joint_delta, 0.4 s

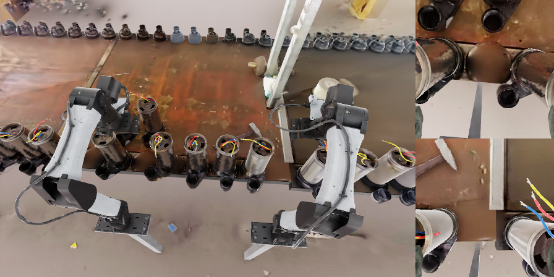R joints -13 78 99 -84 -6 -12, 278 -356 304, 47 0 -88, 1 -100 1, 98. L joints -3 81 96 -89 -2 -9, 270 301 261, 28 2 -96, 11 -99 1, 98. Camera -182 -42 903, 56 4 -82, 7 -100 0

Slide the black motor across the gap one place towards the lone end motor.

L407479478518534613501
